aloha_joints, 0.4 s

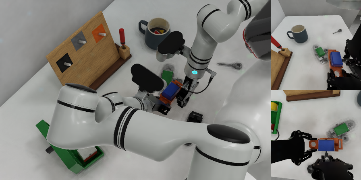R joints 41 111 47 96 43 -86 -112, 217 -37 68, -1 16 -99, 5 -99 -16, 20. L joints -72 -84 13 -84 -36 -9 144, 263 13 67, 3 -58 -82, -100 -5 0, 32. Camera -31 463 1079, 33 -37 -87, -75 -66 0
[-1.262, -1.473, 0.225, -1.474, -0.628, -0.149, 2.506, 0.51, 0.721, 1.932, 0.817, 1.680, 0.749, -1.496, -1.948, 0.32]

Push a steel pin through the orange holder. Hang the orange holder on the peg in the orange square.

[-1.262, -1.473, 0.225, -1.473, -0.628, -0.147, 2.506, 0.33, 0.769, 1.907, 0.820, 1.630, 0.796, -1.457, -1.957, 0.14]
